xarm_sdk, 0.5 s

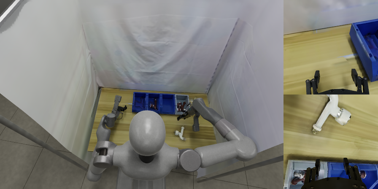R 370 -280 116, 5 24 -97, -35 91 21, 52. L 458 218 89, 80 -12 -58, -15 -99 0, 70. Camera -190 33 1282, 55 1 -84, 7 -100 3
right.set_servo_cartesian([370.3, -280.1, 115.5, 167.8, 7.7, -160.9])
right.set_gripper_position(628)
left.set_servo_cartesian([458.3, 217.8, 89.4, 179.9, -54.2, -8.4])
left.set_gripper_position(850)

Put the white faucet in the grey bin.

right.set_servo_cartesian([338.9, -277.9, 117.6, 168.0, 10.1, -138.7])
right.set_gripper_position(640)
